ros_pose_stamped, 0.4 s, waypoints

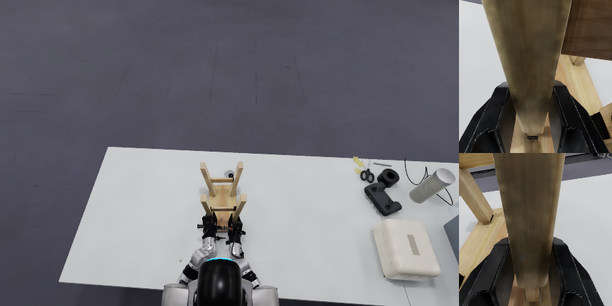R 354 -50 77, 99 1 -15, -2 -99 -16, 22. L 351 55 100, 95 3 -32, 8 -98 16, 21. Camera -97 -5 1207, 57 -1 -82, 2 -100 3
right_pose: {position: {x: 0.3538, y: -0.0498, z: 0.0768}, orientation: {x: -0.756, y: 0.059, z: -0.649, w: 0.054}}
right_gripper: {position: 0.0215}
left_pose: {position: {x: 0.3506, y: 0.0549, z: 0.0999}, orientation: {x: 0.810, y: 0.080, z: 0.580, w: 0.039}}
left_gripper: {position: 0.0214}

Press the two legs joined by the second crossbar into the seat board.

right_pose: {position: {x: 0.3545, y: -0.0505, z: 0.0686}, orientation: {x: -0.751, y: 0.052, z: -0.656, w: 0.048}}
right_gripper: {position: 0.0000}
left_pose: {position: {x: 0.3472, y: 0.0549, z: 0.0933}, orientation: {x: 0.802, y: 0.074, z: 0.591, w: 0.035}}
left_gripper: {position: 0.0000}
